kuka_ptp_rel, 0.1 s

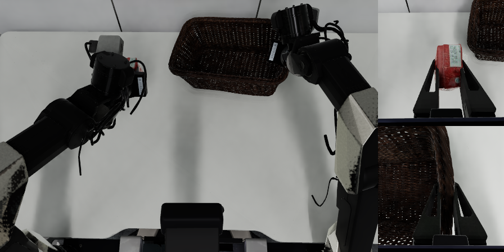R joints 19 122 -112 44 -19 27, 474 -227 146, 62 -14 -77, -24 -97 -2, 16. L joints -34 100 -76 13 21 -21, 395 142 192, 81 -11 -57, -8 -99 8, 24. Camera 1 -8 817, 39 2 -92, 2 -100 -2

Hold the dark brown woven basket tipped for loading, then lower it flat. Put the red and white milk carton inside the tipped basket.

R: GRIP(0.0)
L: PTP_REL {A1 0.25, A2 2.12, A3 -2.86, A4 0.00, A5 -1.82, A6 0.82}
L: GRIP(12.6)
